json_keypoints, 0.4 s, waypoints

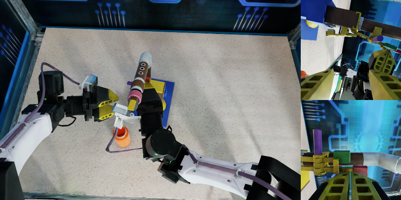R 339 49 263, 98 13 11, -12 4 99, 0. L 316 149 188, 16 -97 -18, 21 -15 97, 50. Camera 34 34 826, 43 1 -90, 4 -100 1
{"right": {"points": [220.7, 32.6, 249.6, 340.0, 48.2, 253.0, 337.7, 48.9, 272.9]}, "left": {"points": [296.8, 265.4, 209.4, 323.4, 143.9, 221.6, 309.0, 154.1, 154.0]}}

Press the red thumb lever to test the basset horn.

{"right": {"points": [230.2, 27.1, 263.7, 348.9, 46.9, 267.9, 346.5, 47.1, 287.7]}, "left": {"points": [297.2, 265.5, 209.0, 323.9, 144.1, 221.9, 309.6, 154.0, 153.8]}}
